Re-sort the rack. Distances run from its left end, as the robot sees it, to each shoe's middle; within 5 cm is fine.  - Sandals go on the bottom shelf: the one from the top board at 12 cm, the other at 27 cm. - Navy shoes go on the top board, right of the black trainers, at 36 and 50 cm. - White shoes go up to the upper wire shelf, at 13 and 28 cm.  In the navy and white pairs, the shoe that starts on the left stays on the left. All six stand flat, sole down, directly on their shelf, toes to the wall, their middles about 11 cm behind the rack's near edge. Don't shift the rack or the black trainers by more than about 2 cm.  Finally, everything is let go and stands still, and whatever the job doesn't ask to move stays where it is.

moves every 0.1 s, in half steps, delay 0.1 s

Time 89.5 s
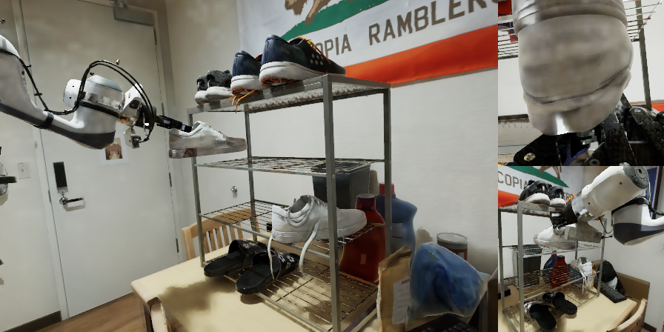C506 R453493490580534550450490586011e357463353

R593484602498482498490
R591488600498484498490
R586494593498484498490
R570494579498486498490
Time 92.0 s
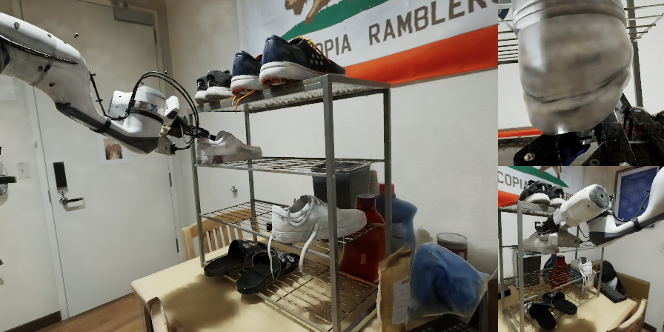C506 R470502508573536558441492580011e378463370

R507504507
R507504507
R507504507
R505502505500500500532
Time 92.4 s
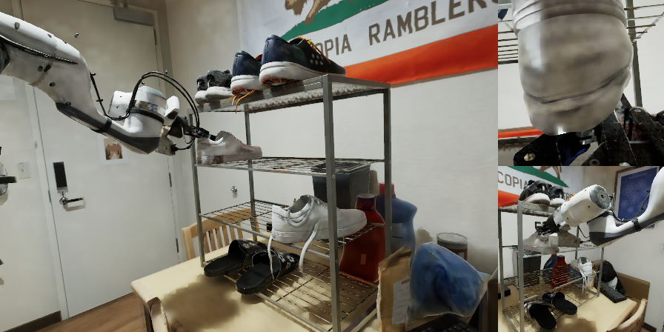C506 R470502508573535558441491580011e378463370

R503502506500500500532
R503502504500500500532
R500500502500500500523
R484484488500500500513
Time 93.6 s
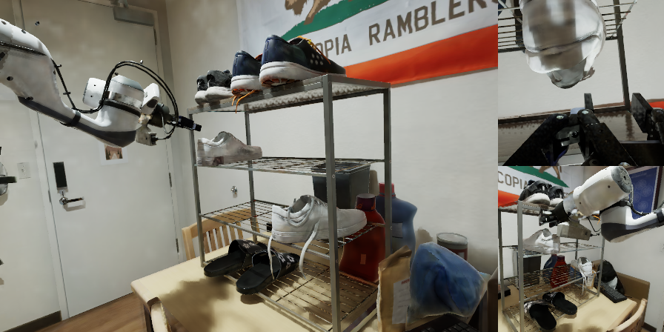C506 R457491500572533561439489579044e366462359

R459528383488512500500
R481544380486516500500
R499556381486520500500
R512562385484522500500
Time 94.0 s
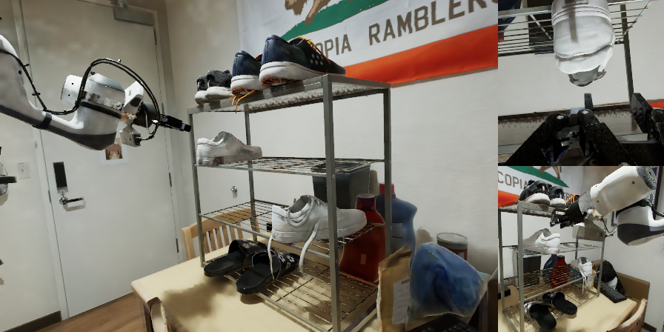C506 R451492488574534558442491581044e356464349

R519566390484522500500
R527564393486520500500
R534564396486520498500
R542562401488520498500
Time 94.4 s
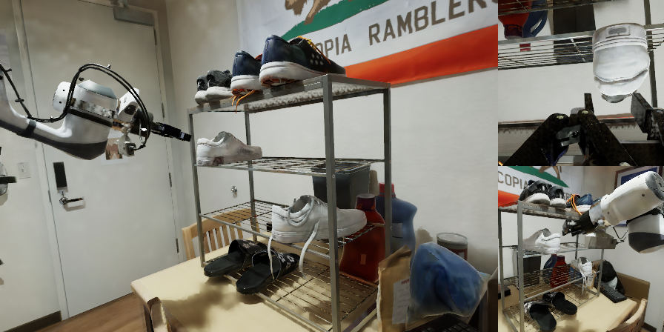C506 R454499477578537551447494585044e352465344

R545560407488518498500
R550560414492518499500
R553560420494516501500
R556558427496514503500
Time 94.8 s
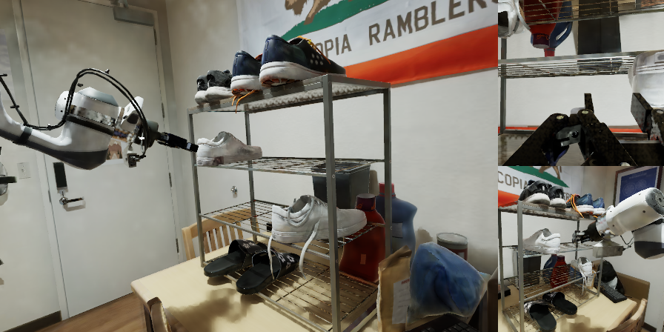C506 R462509464582539542455499589044e349466344

R559558435496512503500
R562560441497510505500e505494534
R563562448497510505500
R566564452497510505500
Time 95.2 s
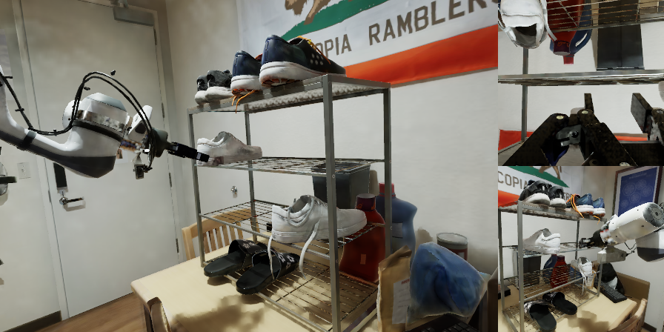C506 R471516454584540537460500592044e349466346

R566562456499510504500
R569556462499510504500
R574550467499508504500
R581544474501508504500
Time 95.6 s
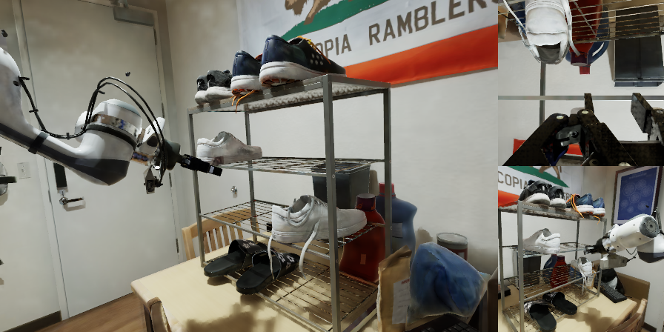C506 R479524447585542532464500593044e352464351

R588542477501508504500
R567530488
R564526493
R558522496
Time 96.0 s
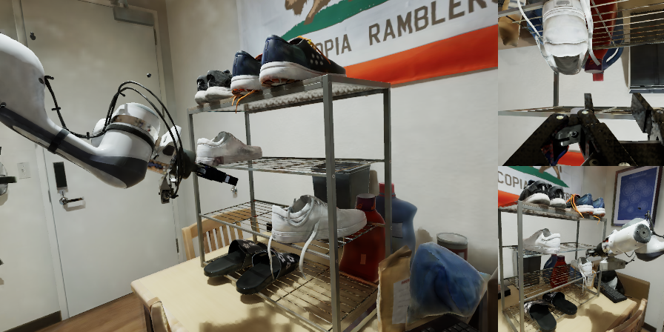C506 R490531442586543529468500595044e360462355

R558518496500502500500
R544514498
R540512500
R535508503500502500500
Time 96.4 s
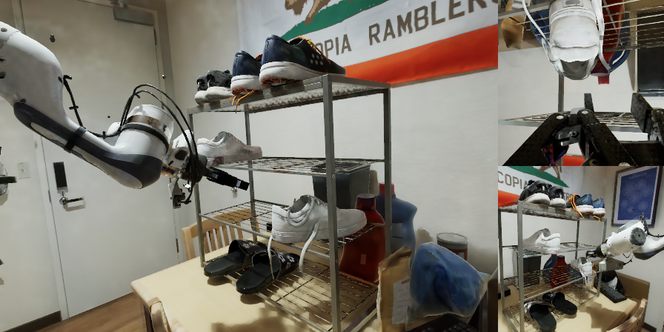C506 R497534440586544528469500595044e367462357

R535506501
R533504501
R530504500
R528504500
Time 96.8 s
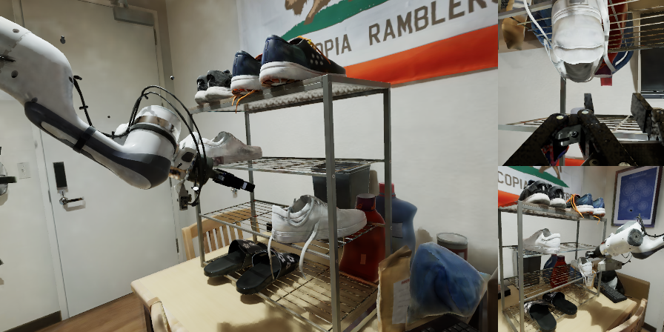C506 R501536439586544527470500595044e371462359

R526504500500502500500
R526504500
R521502503
R515500504
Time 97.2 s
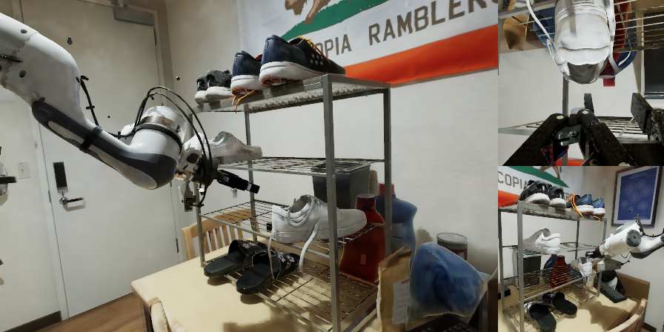C506 R504537439586544527470500595044e373462360

R511500505
R507498503
R507498503
R507496503
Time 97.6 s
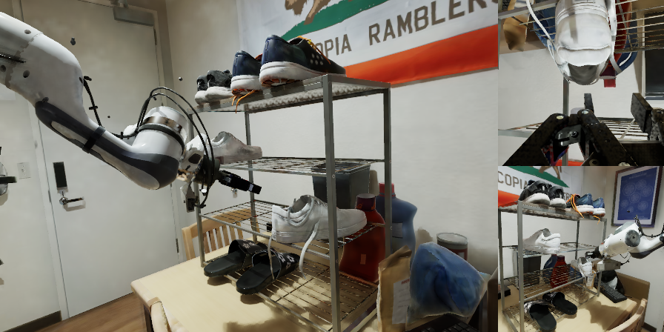C506 R505537439586544526470500595044e374462360

R507496503
R507498503
R507498503
R507498503
R507498503
R507498503
R507498503
R505498503
R504498501
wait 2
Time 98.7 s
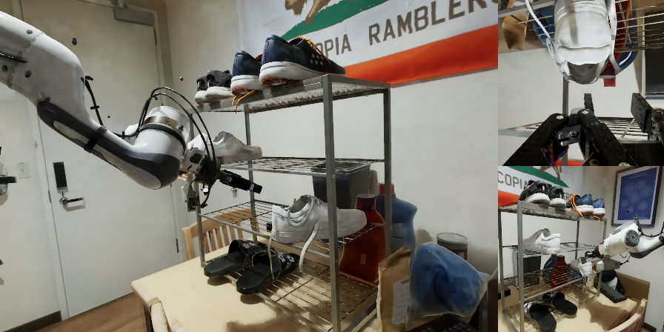C506 R505537439586544527470500595044e375462360

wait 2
R523508507
R549518515
R568528523
R581536527
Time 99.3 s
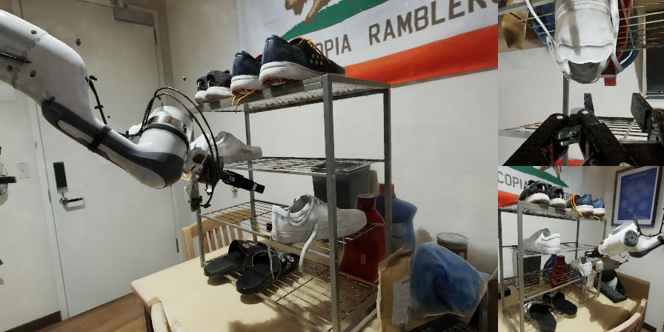C506 R508537440586544527470500595044e378462361

R581540531
R579538531
R575536532
R573532530
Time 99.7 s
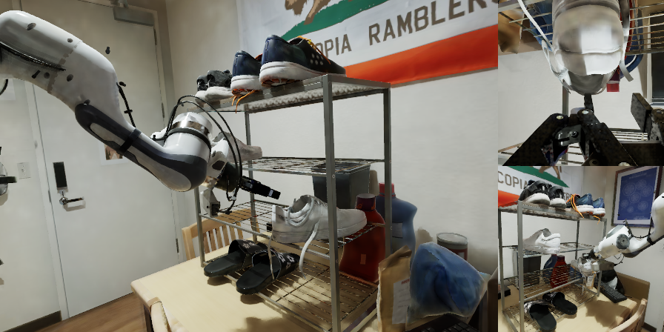C506 R518543442585545527470500595044e389464366

R567530529
R562528525
R550524521
R539518517
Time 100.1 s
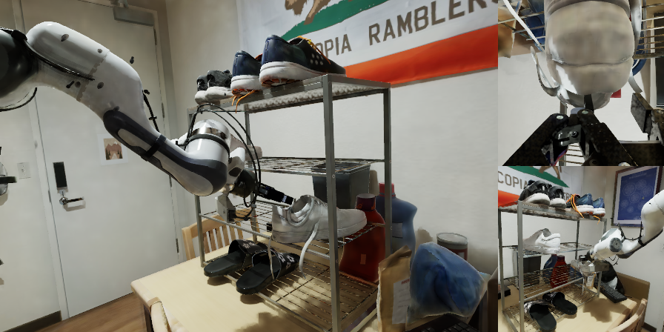C506 R527548446585545527470500595044e398467370

R530516512
R526514510
R523512509
R523514509
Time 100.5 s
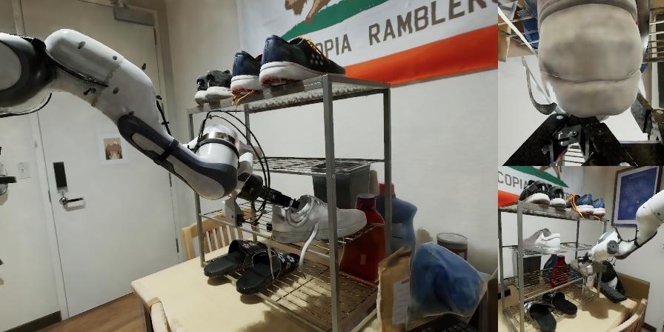C506 R531551447585545527470500595044e403469372

R519510507
R513506504
R507504503
R504502501
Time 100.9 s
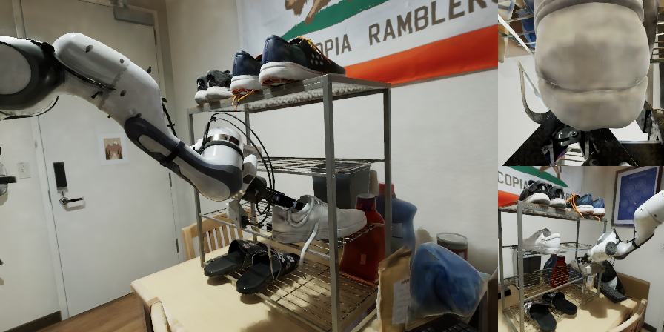C506 R533553448585545527470500595044e405470373

R505502503502502498460
R505502503502502498460
R503502504502502498460
R501502504500502498469
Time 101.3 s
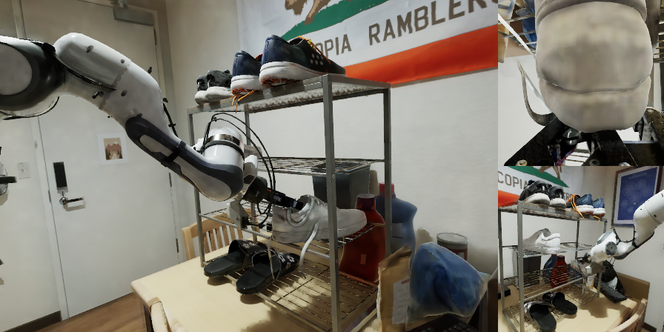C506 R534553448585545527470500595031e405470373

R501502504500502498479
R500504502500502498486
R492490499500502498487
R483478496500502498487
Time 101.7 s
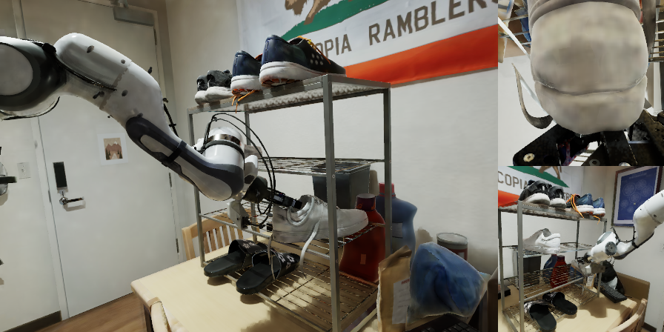C506 R534553448585545527470499595013e405470373

R464464491
R447452485
R441448482
R443446480
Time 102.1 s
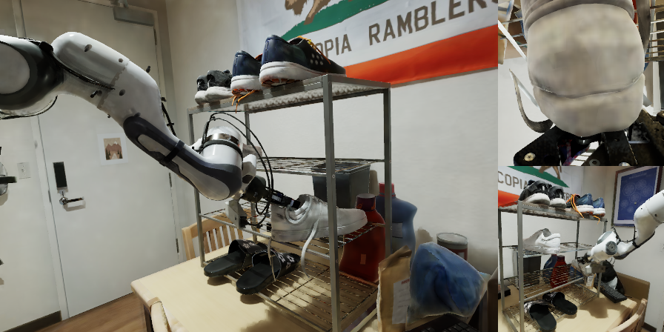C506 R532552448585545527470498595011e404469373

R449448483
R455452484
R460456486
R462460487
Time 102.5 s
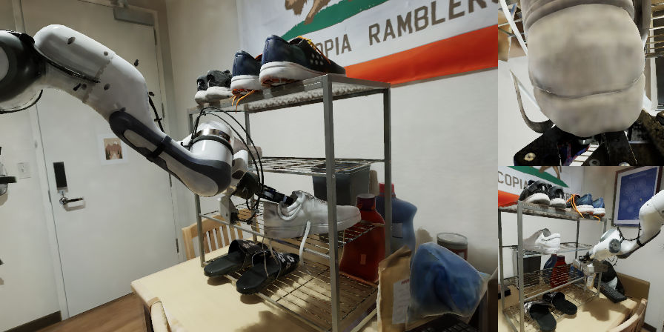C506 R527549446585545528470498595011e399467370

R464460489
R468462490
R473464492
R477466493
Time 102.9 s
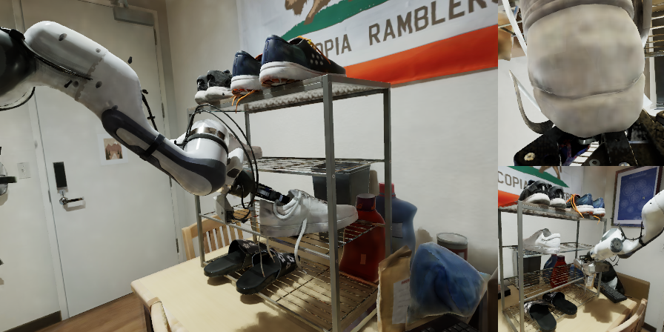C506 R525548445585545527470498595011e397466369

R481468495
R481468497
R483470496
R483468496
R483468496
R483468496
R459460484497502496490
R433452469499506496490
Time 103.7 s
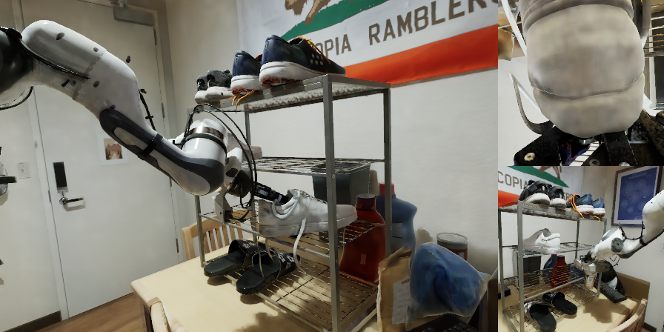C506 R524547445585545527471498596011e395466369

R411448456501508496490
R400446448501510496490
R397448442501512494490
R396450438501512494490
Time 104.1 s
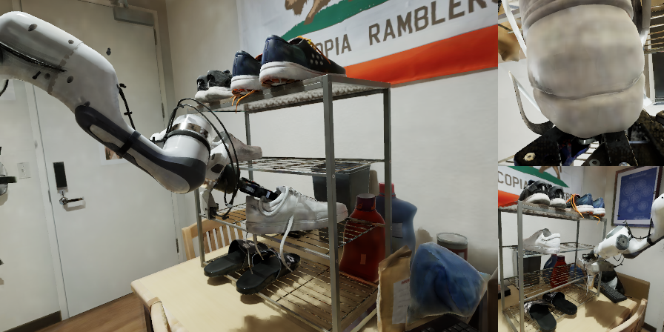C506 R517544442585546526473495596010e388463366

R398452438501512494490
R400452436499514492490
R402452435499514492490
R403454433499516492490
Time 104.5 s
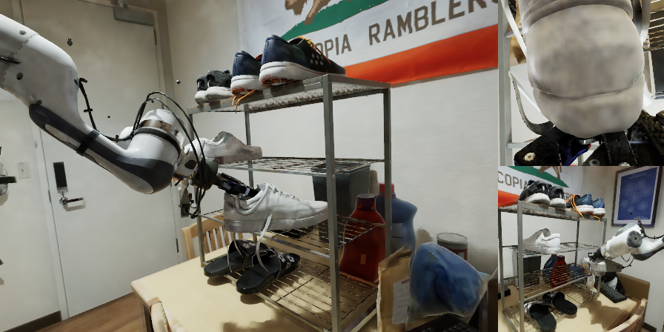C506 R501539435585546524477492597010e371462358

R405452431499516492490
R407452429499516490490
R407446432499514490490
R408442436498514488490
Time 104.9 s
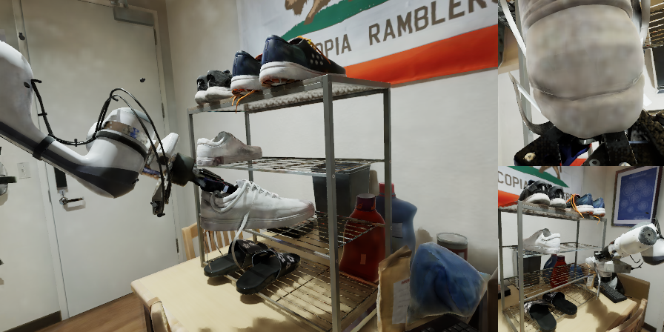C506 R490535430586546522481489598010e357463352

R411434444496512488490
R412428450496512486490
R415422460496510484490
R419418469496506484490
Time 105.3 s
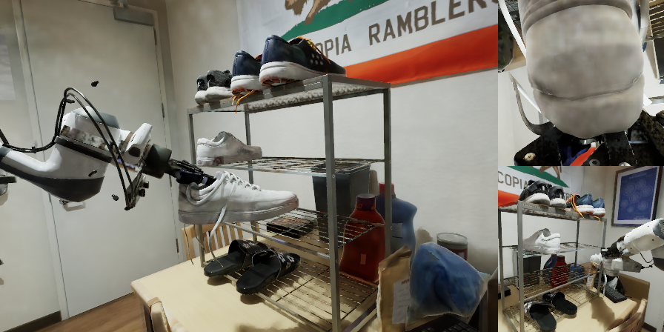C506 R477527425588544519485487598010e339470343

R424414481496504484490e429572403
R430412488496502486490e448566408
R439410501496500486490
R449412511496496488490
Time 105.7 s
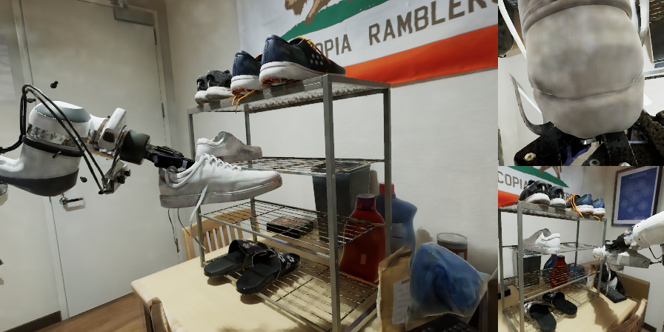C506 R468517425590539519485487598010e330478333

R464418529495492491490
R478420544495490491490
R497426563493488493490
R511434575493486495490
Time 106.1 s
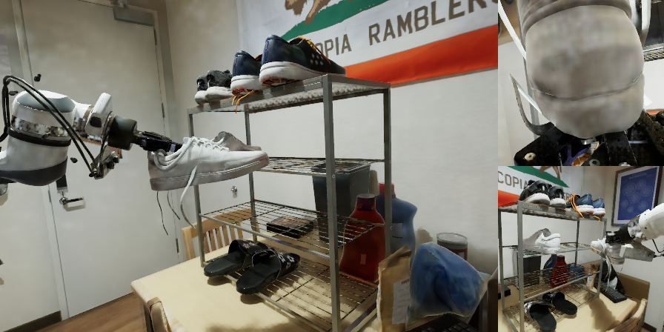C506 R461506429591535524480486597010e328482326

R525446589492482499490
R535456602492480501490
R544464607492478501490
R552468610494476501490
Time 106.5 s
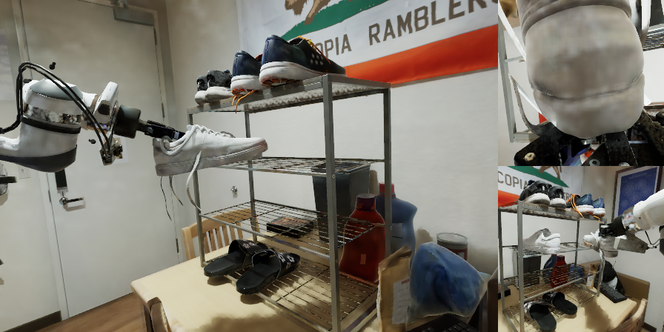C506 R462498440589533531471487595010e334477329

R560468607494476501490
R567468601492476501490
R574470596492476501490
R576472596492476499490
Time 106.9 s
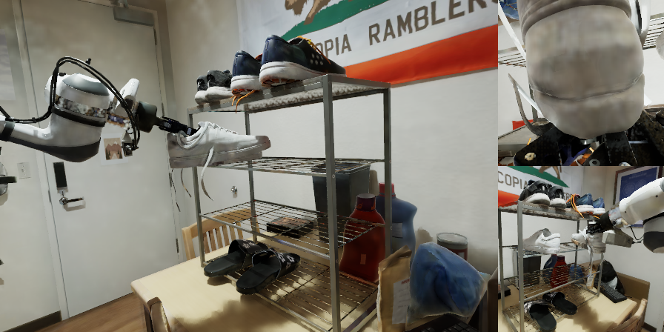C506 R466497452585536540463487592010e343470336

R578476596492476501490
R579480598492476501490
R579480598494476503490
R579482598494476503490
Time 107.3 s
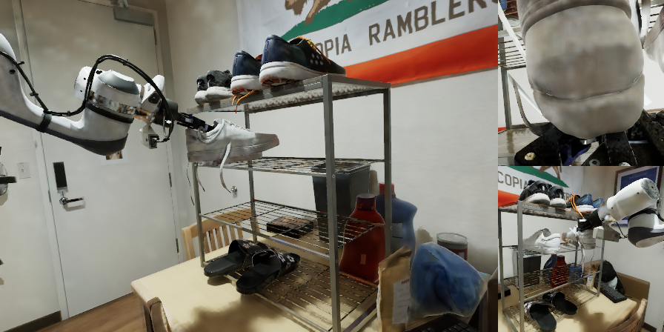C506 R476495463579538547454488588010e356464345

R579482598494476503490
R577482598494476501490
R574486596494476501490
R568490591496478501490
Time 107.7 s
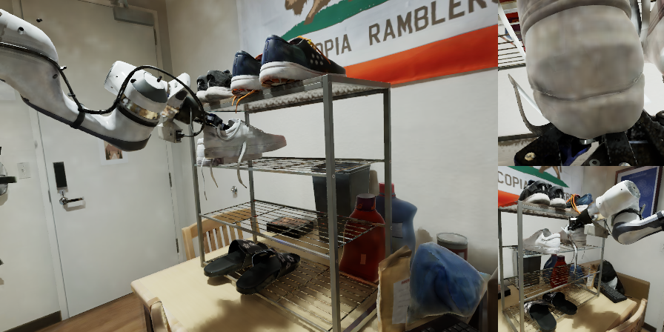C506 R487495475572543555444488582010e371462353

R555492575496482499490
R536504555497486496490
R522514537497490494490
R512518525499492494490
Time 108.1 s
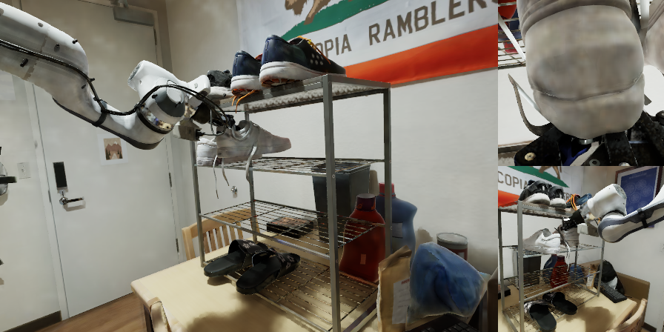C506 R493497484567545559439488578010e380462360

R509510517499494496490
R503508510499494494490
R501506504499496494490
R498508502499496494490
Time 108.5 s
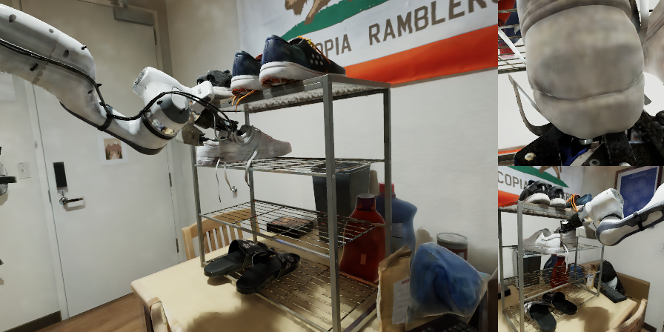C506 R494500486566545560437488577010e382462362

R496512501
R494514501
R492516501
R492510503
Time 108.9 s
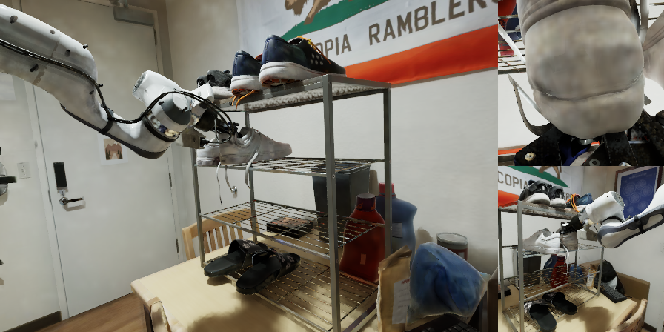C506 R494502485566545560437490577010e382462362

R494504503
R497498505
R497496505
R497496507
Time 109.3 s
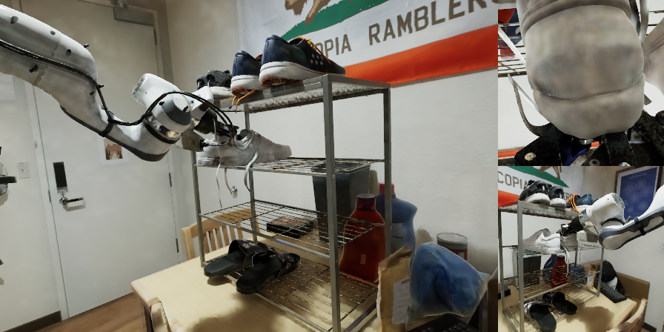C506 R494504485566545560437490577010e382462362

R497496505
R497496505
R497496505
R497496505
R495496505502498500534
R494496503502498500534
R494496501500500500533
R495500497498500500524
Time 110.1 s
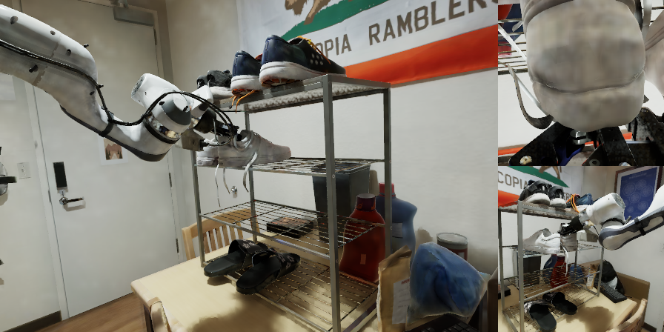C506 R493502485566543562436489576024e382462362

R488490486498502502514
R478478475496502503505
R462472459
R448474445494502503500
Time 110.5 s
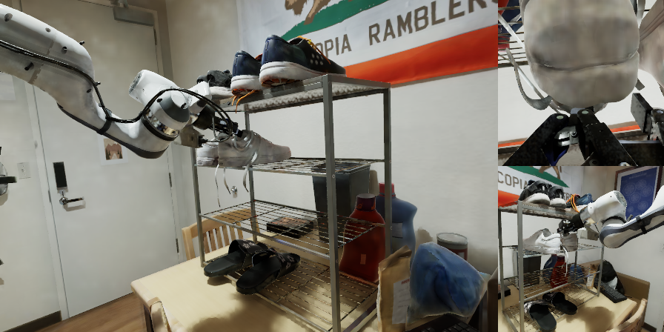C506 R492498485566541563435488575043e380462360

R436484432493502505500
R429492425491502505500
R424498422491502507500
R422500422491502507500
